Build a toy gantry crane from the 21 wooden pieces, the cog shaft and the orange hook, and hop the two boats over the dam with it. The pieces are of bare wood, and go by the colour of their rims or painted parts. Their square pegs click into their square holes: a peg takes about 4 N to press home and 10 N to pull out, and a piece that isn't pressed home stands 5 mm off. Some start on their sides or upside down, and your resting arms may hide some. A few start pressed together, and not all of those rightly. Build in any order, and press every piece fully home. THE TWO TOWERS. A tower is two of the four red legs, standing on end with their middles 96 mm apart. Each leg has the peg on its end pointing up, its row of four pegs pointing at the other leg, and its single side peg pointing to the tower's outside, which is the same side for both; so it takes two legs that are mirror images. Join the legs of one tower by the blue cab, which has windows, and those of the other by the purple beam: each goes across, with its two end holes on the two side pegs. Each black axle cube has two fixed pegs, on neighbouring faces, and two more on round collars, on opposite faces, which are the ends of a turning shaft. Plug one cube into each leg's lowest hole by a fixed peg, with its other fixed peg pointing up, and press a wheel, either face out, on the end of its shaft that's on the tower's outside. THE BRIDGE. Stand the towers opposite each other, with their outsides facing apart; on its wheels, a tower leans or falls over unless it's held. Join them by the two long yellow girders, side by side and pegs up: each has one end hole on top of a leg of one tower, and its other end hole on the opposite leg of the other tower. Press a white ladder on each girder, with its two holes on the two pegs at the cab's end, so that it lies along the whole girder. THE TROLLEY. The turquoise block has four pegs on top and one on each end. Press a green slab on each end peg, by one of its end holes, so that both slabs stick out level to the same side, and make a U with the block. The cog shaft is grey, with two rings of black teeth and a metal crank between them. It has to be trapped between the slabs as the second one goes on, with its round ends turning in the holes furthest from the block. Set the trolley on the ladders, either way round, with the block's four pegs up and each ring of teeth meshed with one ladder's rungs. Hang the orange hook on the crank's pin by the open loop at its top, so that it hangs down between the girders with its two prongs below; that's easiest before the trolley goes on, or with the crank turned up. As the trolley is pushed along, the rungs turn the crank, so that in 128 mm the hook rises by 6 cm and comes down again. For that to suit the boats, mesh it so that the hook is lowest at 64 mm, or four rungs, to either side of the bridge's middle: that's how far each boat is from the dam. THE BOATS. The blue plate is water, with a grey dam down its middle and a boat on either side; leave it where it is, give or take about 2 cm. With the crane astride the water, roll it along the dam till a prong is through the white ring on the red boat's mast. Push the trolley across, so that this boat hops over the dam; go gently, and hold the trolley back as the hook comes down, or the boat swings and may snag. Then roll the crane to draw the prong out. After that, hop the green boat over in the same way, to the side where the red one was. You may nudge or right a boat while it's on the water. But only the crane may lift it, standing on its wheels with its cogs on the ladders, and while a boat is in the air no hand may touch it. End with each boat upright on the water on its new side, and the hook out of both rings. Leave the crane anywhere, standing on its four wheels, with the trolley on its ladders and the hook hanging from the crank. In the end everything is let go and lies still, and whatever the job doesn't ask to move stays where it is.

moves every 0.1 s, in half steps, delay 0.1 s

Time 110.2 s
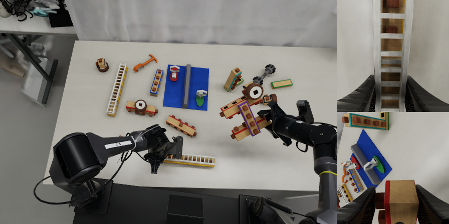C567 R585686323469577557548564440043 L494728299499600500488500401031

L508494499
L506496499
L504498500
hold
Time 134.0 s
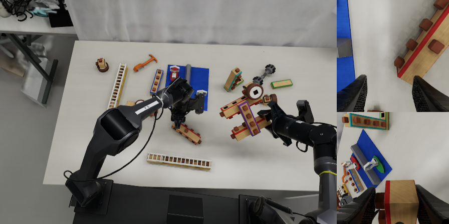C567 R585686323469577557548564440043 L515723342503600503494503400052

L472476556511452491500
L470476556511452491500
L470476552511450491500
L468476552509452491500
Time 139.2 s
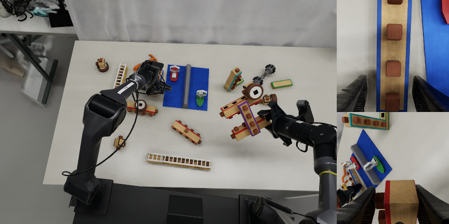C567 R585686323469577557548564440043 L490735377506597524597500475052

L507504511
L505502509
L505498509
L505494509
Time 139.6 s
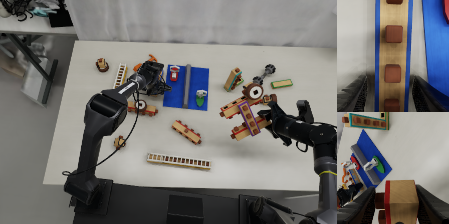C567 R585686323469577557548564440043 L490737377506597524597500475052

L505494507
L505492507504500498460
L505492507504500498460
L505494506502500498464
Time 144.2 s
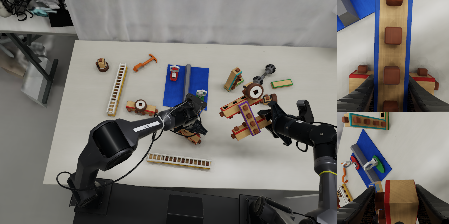C567 R585686323469577557548564440043 L526722330515596522581501442032

L499508490
L497508490
L497508488496502504490
L497508488
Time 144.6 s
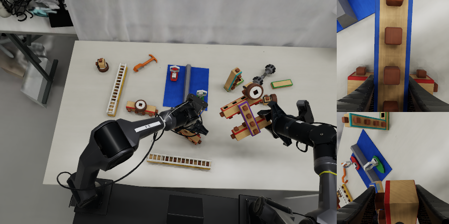C567 R585686323469577557548564440043 L527722330515596522581501441032

L497508490
L497506494
L498504498
hold
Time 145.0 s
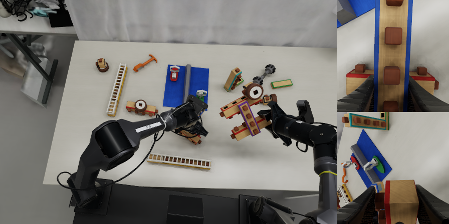C567 R585686323469577557548564440043 L526723329513597521581502441032

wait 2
L502500496500502500490
L501502494500504500490
L501506494
L500510496
L500512496
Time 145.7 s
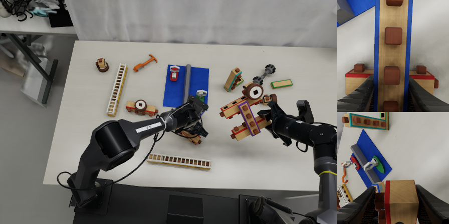C567 R585686323469577557548564440043 L526723329513597520580502440032

L500514498
L502510500
L504506500
L504504500
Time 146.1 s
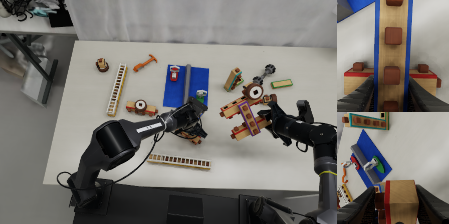C567 R585686323469577557548564440043 L526725328513597520580502439032

L504502500
hold
hold
hold
hold
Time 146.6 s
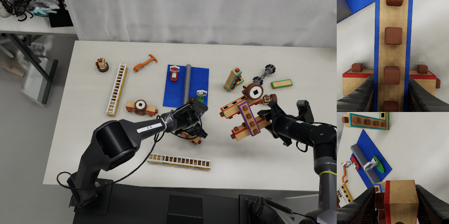C567 R585686323469577557548564440043 L526725328513597520579502439032

hold
hold
hold
L498502502500498498490
L498504504
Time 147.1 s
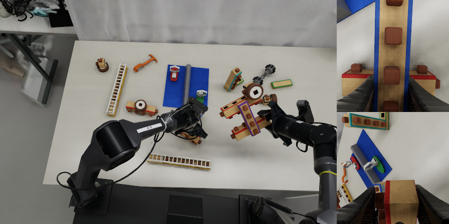C567 R585686323469577557548564440043 L526725328514597520579502439032

L498506504
L498504504
L496506504
L496506504
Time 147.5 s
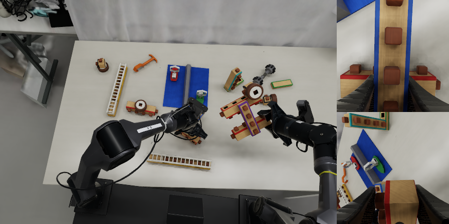C567 R585686323469577557548564440043 L526726328514597521579501439032

L498508504
L498508502
L498512502
L496518502
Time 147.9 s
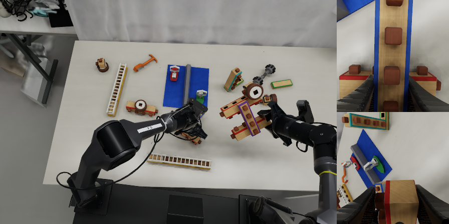C567 R585686323469577557548564440043 L527727328515597521579501439032

L494522503
L492526501498498502490
L490528499
L488534497496496504490
L485538496495496507490
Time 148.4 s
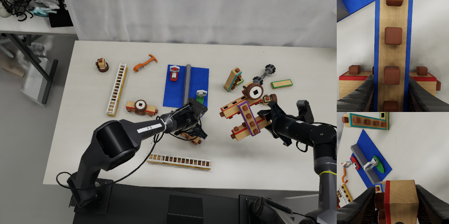C567 R585686323469577557548564440043 L527726328515597521579501439032

L483542496495496507490
L483542496495498507490
L483540496495498507490
L483540496495498507490
L483540496495498509490
L483540496495498509490
L483540496495498507490
L483540496495498507490
L485540496495498507490
L485540494495498509490
L483540494495498509490
L483540496495498507490
L483540496495498507490
L483540496495498507490
L500500500500500500490
hold
L498504500
L498504500
L498498500
L498490500
L498484500
L498478500
L498482500
L500486502
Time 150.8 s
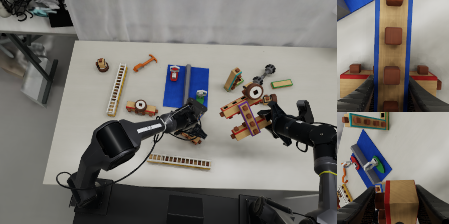C567 R585686323469577557548564440043 L526726328514597520580501439032

L502488502
L502490504
L502490504
L502490502
L502490502
L502490502
L502490504
L502490502
L500490502
L500494502
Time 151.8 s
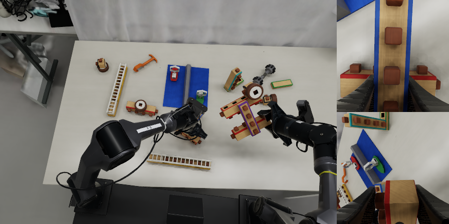C567 R585686323469577557548564440043 L526726328515597521580501440032

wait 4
L498504500
L496504502
L496506502
L498508500
L498510500
L498512500
L498514500
L498516502
L498522500
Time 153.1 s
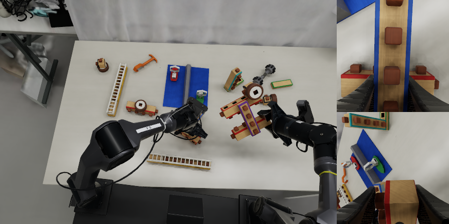C567 R585686323469577557548564440043 L527725328515597521580501439032

L498526500
L494532499498500502490
L490534497496500504490
L490530497
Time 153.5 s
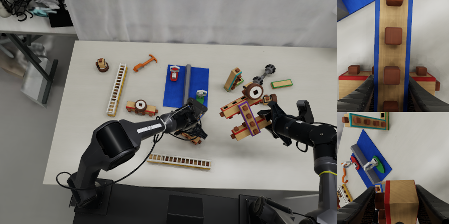C567 R585686323469577557548564440043 L527726328516597521579500439032

L487534495496500504490
L485540494495498507490
L483542494495498507490
L483542494495498507490
L485540494495500507490
L485540494495500507490
L485540494495500507490
L485538494495498507490
L485538494495498507490
L485538494495498507490
L485540494495500507490
L485538494495500507490
L485538494495500507490
L485538494495498507490
L485540494495498507490
L485538494495500507490
L500500500500500500490
hold
L498504500
L498504500
L498498498
L498490500
L498484500
L498478498
L500482500
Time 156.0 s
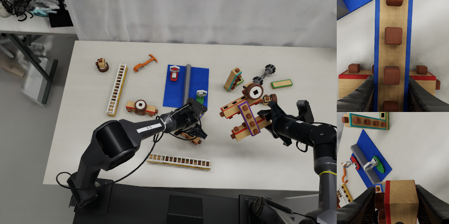C567 R585686323469577557548564440043 L526726327514597519580500440032

L504484504
L506488503
L504490504
L504490504
L504490504
L504490504
L504490504
L504490504
L504490504
L504490504
L504492504
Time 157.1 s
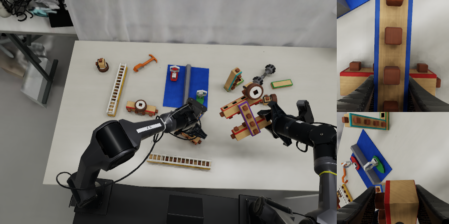C567 R585686323469577557548564440043 L526726327514597519580500440032

L504494504
L502496502
hold
hold
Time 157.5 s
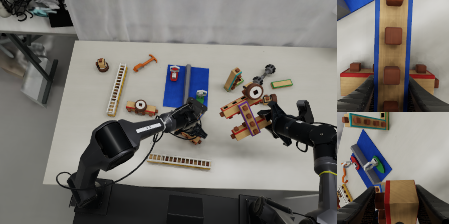C567 R585686323469577557548564440043 L526725328515597520580500440032

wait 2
L500494504
L499488506
L499494506
L496502502
L494510499
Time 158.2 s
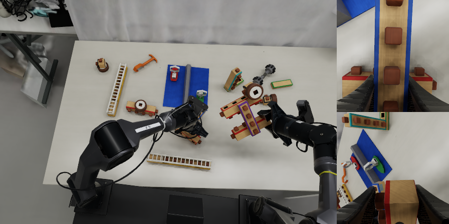C567 R585686323469577557548564440043 L527724329516596521579500439032

L494512499
L494512499
L494512499
L494512497
L494512497
L494512497
L496508498
L498508498
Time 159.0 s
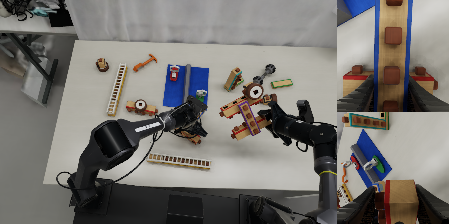C567 R585686323469577557548564440043 L527724329516597521580500439032

L498506498
L498504498
hold
hold
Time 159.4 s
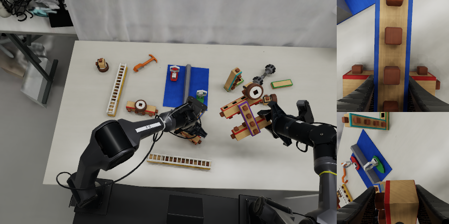C567 R585686323469577557548564440043 L526725329515597520580500439032

hold
L502502498
L502504498
L502506498
L502506498
L502506498
L502506498
L502506498
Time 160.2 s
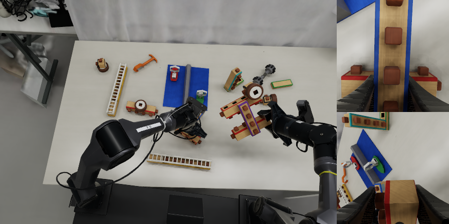C567 R585686323469577557548564440043 L526726329515597520579500439032

L502506498
L502508498
L502510498
L502506498
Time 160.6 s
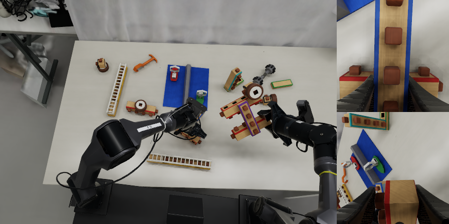C567 R585686323469577557548564440043 L526728328515597520579500439032

hold
hold
hold
L502506498
L502512500
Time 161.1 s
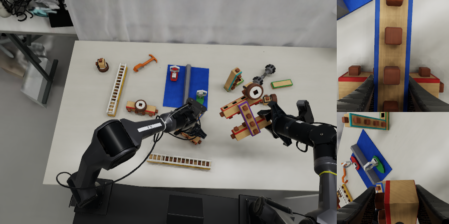C567 R585686323469577557548564440043 L526728328515597520580500440032

L498518498500500502490
L496522496
L494522497498500504490
L491526495499502506490
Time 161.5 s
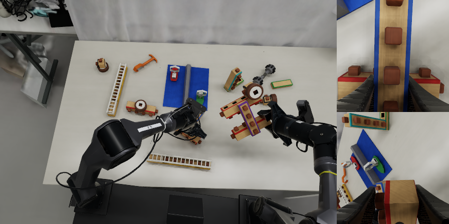C567 R585686323469577557548564440043 L526728329516597520580499440032

L489530493497502508490
L487532491497502508490
L487526491497502508490
L487526491497502508490
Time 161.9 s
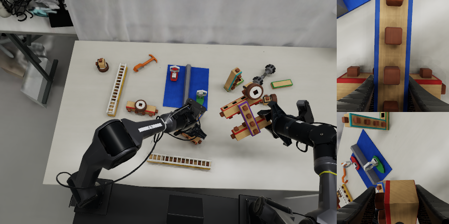C567 R585686323469577557548564440043 L526729329516597520580500440032

L487526491497502508490
L487526491497502508490
L487526491497502508490
L487524491497502506490
L487524491497502506490
L487526491497502508490
L487524491497502506490
L487524491497500506490
L487526491497502506490
L487524491497502506490
L487524491497502506490
L496512496498500504490
L502500502500500500490
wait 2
L496478500
L492454501
R489518493492508503490 L474434503
R480536486485516506490 L460412507498500500490
R478542484481518506490 L463412510
R478546480478520504490 L449422512500500498490
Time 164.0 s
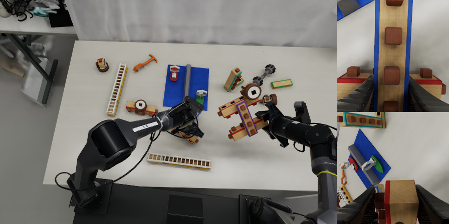C567 R582690322471579553543561433043 L521721329513597519580501440032

R480546480480520504490 L437434509498500500490
R480548480478522504490 L424438509496500502490
R480550480478520504490 L419450509
R478550482478520504490 L415462510496500502490
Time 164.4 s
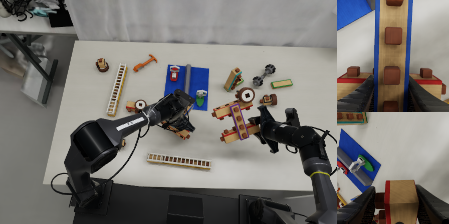C567 R578696319473584547533554423043 L510714331511598516580501440032

R478552482478520504490 L413470510
R486540487484516502490 L442476507
R488538487484516502490 L442476507498502500490
R484542486482516502490 L434478507498502500490
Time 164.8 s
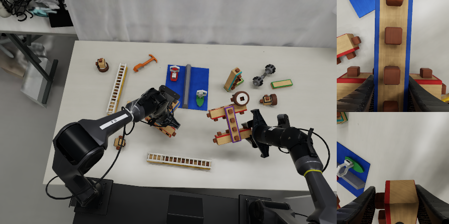C567 R574702317475588541524547415043 L498714332509599514580501440032

R480550482480518502490 L420478507496502502490
R488540485484512502490 L442480505
R488540485484512502490 L442480505498502500490
R484542486484514502490 L432480506498500500490
